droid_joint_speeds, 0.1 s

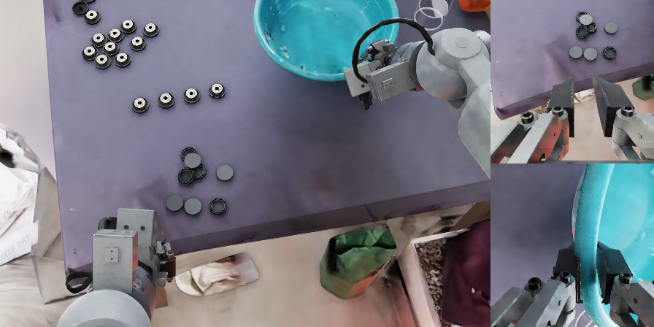R joints -21 49 -11 68 -38 3 -50, 689 -312 100, 58 15 -80, 77 20 60, 14. L joints 37 -46 23 -136 -97 39 -79, 402 95 205, 62 -16 -77, -25 -97 0, 19. Camera 104 22 1025, 42 -9 -90, -20 -98 0

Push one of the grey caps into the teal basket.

[-0.28, -0.26, 0.02, 0.51, 0.12, 0.09, -0.08, 1.00, 0.00, 0.00, 0.00, 0.00, 0.00, 0.00, 0.00, 0.81]
